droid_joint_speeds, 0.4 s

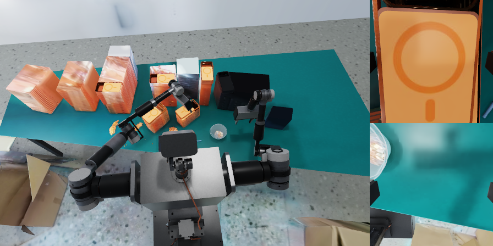R joints 128 -74 -83 -107 17 146 -2, 391 -411 205, -1 1 -100, 1 -100 -1, 82. L joints -142 -108 150 -54 -44 82 -3, 573 -73 142, 1 -27 -96, -83 -54 14, 82. Camera -191 -9 1401, 46 -3 -89, -9 -100 -2

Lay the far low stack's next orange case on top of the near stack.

[0.00, 0.00, 0.00, 0.00, 0.00, 0.00, 0.00, 0.00, 0.07, -0.01, 0.06, -0.11, 0.19, 0.03, -0.07, 0.00]
